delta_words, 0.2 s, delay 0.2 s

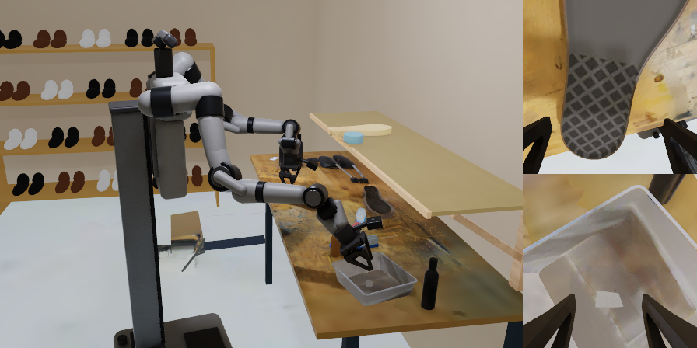R 309 736 1275, 64 75 -13, -19 -1 -98, 55. L 117 735 1889, 1 100 0, -24 0 -97, 89. Base. Camera 812, 0 34 94, 100 0 0

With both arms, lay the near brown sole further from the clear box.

R left 48 up 14 near 16 tipnear 1 cw 1 tipright 2 open 1 L right 0 B500500500
